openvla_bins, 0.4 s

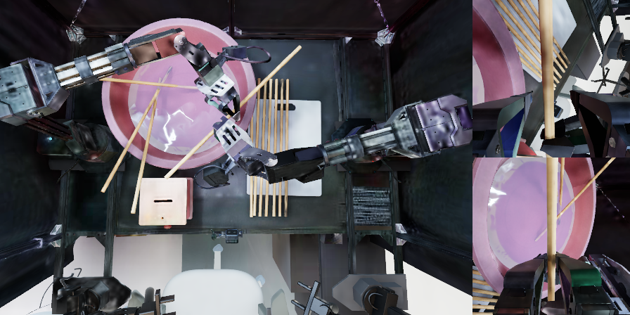R -48 -79 615, -56 -46 69, -44 -54 -72, 7. L -11 -113 620, 49 57 66, 51 43 -75, 37. Camera 862, 2 -9 -100

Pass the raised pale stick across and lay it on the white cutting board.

130 128 128 127 129 127 0 114 116 117 130 124 132 154
